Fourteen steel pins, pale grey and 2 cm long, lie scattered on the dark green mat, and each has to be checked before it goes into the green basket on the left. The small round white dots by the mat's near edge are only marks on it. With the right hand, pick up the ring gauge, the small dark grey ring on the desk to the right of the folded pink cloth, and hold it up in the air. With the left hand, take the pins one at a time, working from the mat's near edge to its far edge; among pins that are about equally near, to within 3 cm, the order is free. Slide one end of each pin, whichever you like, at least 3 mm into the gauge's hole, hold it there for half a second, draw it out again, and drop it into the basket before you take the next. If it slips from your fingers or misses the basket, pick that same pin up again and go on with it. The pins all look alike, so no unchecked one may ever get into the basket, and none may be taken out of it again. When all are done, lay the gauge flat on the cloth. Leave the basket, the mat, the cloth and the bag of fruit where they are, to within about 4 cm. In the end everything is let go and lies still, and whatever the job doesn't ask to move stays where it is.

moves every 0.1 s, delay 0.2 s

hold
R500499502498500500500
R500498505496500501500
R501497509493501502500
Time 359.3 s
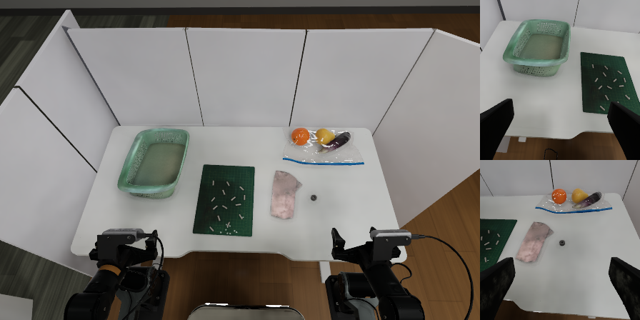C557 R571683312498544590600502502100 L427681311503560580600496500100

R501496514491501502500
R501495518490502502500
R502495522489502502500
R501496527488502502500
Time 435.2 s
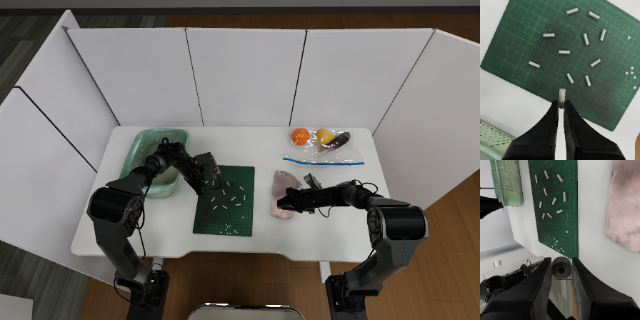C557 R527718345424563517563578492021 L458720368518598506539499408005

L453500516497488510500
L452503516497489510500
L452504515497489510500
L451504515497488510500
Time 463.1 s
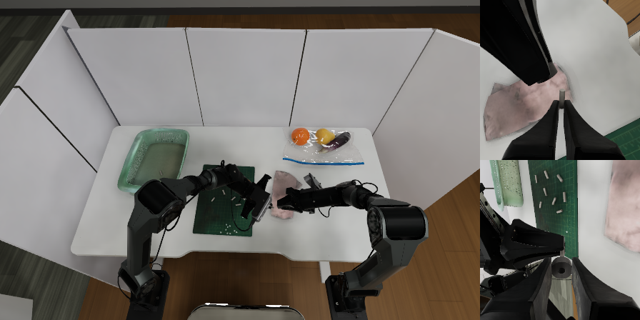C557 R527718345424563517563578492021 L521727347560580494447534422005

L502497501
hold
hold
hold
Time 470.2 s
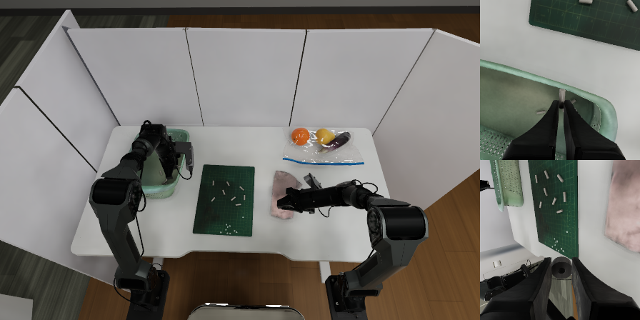C557 R527718345424563517563578493021 L432719384499599511512511401005

L470503510
L474503508
L479503506
L485504504
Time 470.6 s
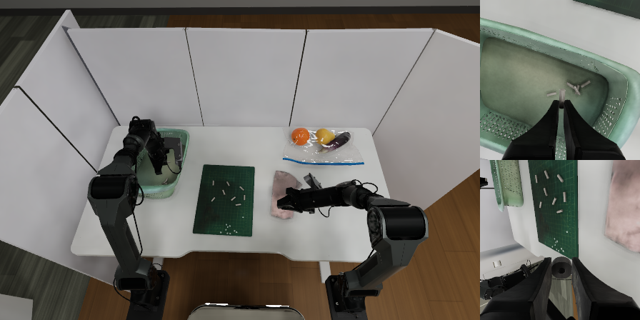C557 R527718345424563517563578493021 L422719389497599511514512402005

L496499500499499501516
L505495497500499501516
L514488493500499501509
L521483489
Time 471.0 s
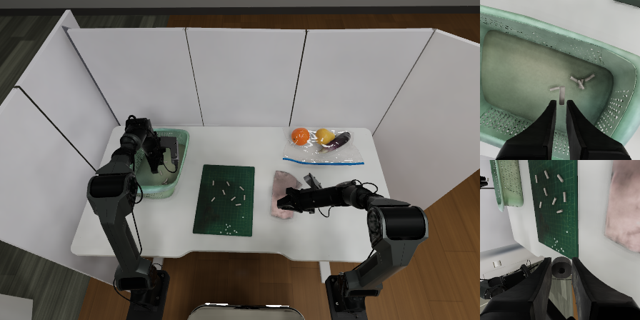C557 R527718345424563517563578493021 L420718389496599511514511402019

L514487491
L505495494
L496500497
L494502498
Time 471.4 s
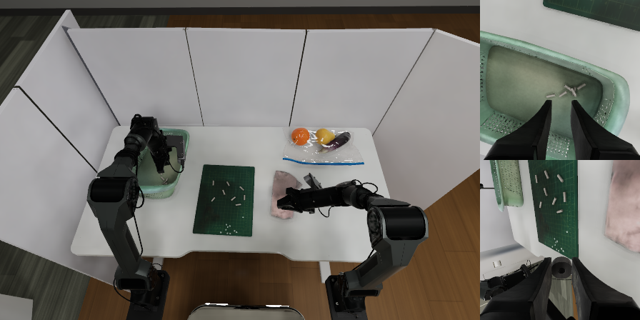C557 R527718345424563517563578493021 L426714387497599512513512402019

L494501499
L494501499
L495501500
L496501500
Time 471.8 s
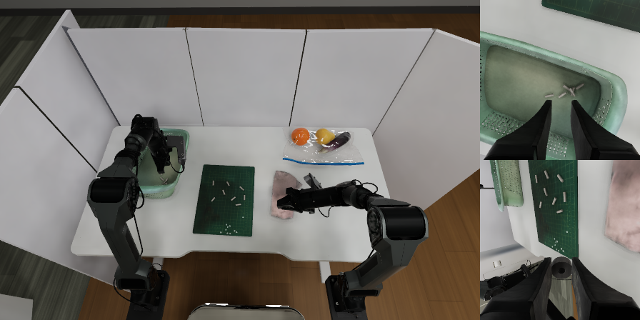C557 R527718345424563517563578493021 L426714387496599512514512402019

L497500500
L498500500
hold
hold
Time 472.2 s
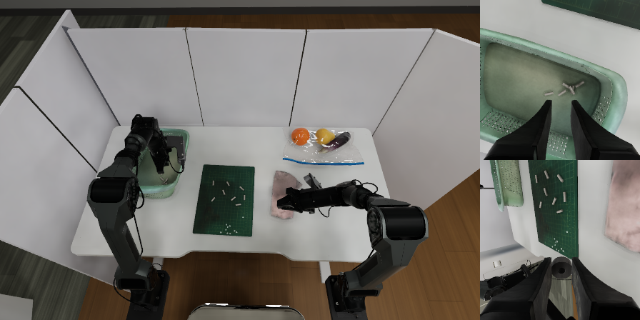C557 R527718345424563517563578493021 L425714386495599511514512402019

hold
L506503501
L521510500
L544520498499500499500
L570532492497501498500
L589541485496501498500
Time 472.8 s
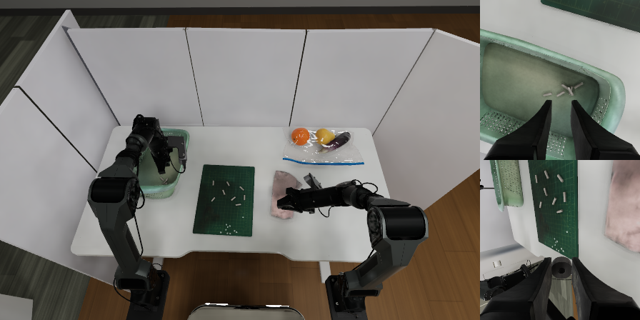C557 R527718345424563517563578493021 L428715386495599510515511402019

L598547474495500498500
L600548463495500499500
L595547454496499500500
L584544448496499501500
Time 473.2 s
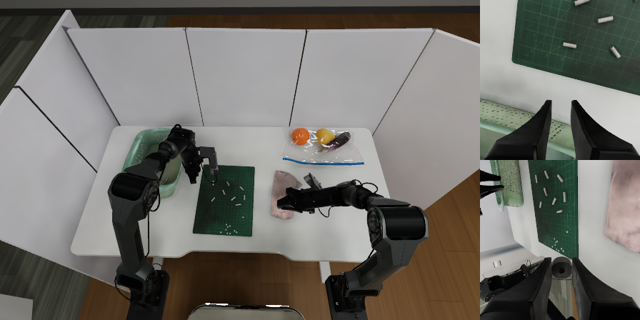C557 R527718345424563517563578493021 L456727379496600505514506401019

L570539448497499501500
L553532455
L534522469
L517513484
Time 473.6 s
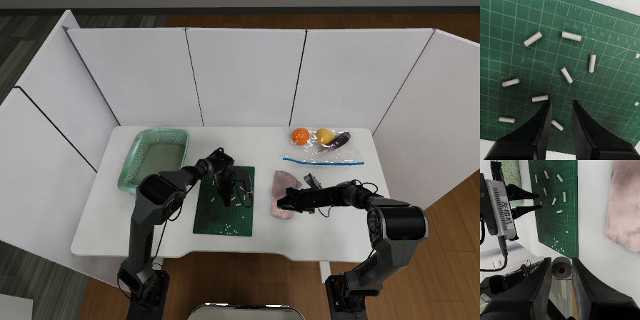C557 R527718345424563517563578493021 L482740362494600500514501401019

L507507494
L503504498
L502504498
L502504498
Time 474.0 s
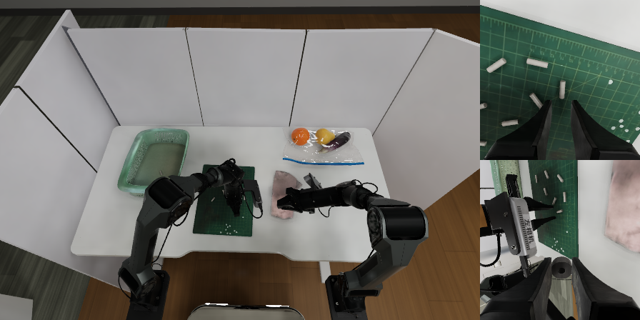C557 R527718345424563517563578493021 L488743356494600500516501401019

L502504498
L502503498
L502502499
L501501499
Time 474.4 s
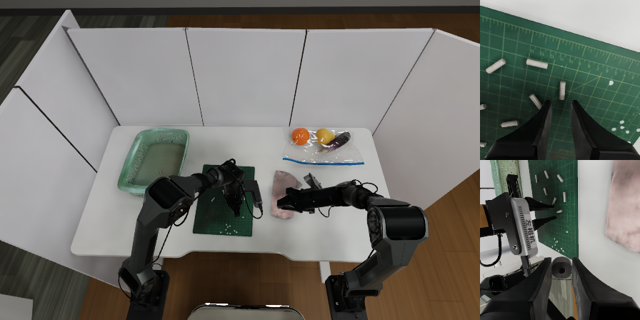C557 R527718345424563517563578493021 L488744356494600501515501401019

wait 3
L500503501
L501506501
L501508501
L501507502
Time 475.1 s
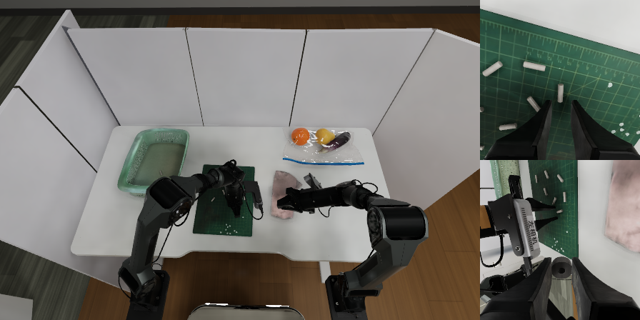C557 R527718345424563517563578493021 L488745356494600501515501401019

L501504502
L501502501
hold
hold
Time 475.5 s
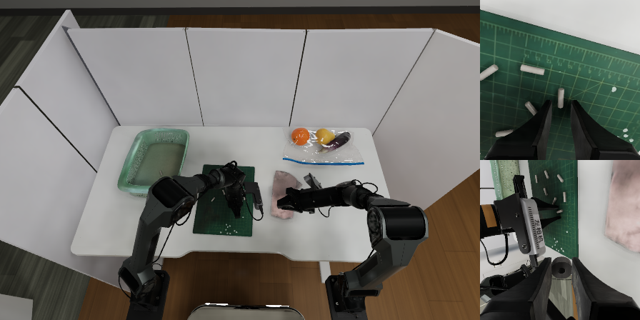C557 R527718345424563517563578493021 L488747356494600500515501401019

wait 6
L501500501500500500494
L501500501500500500494
L501500500499500500490
L500500499499500500492
L499500499499500500494
L499500498499500500495
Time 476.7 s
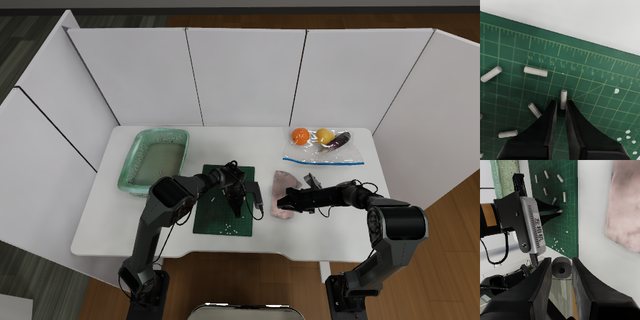C557 R527718345424563517563578493021 L489747357494600501515502401007

L499500498
L499500498
L499500498499500500504
L501490498500503498500
L502479498501506496500
L507474497503511491500
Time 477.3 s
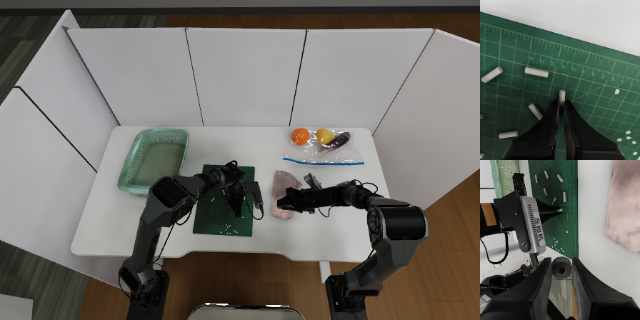C557 R527718345424563517563578493021 L489747357495600501515502401005

L511471498504514488500
L516475498505516486500
L519480499506517484500
L521483498507517484500
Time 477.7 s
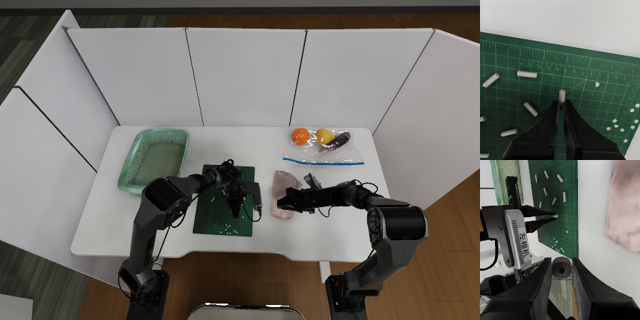C557 R527718345424563517563578493021 L491741354503600501503501400005

L523484498507518484500
L523484497507517484500
L524484497507517484500
L524484497508517484500
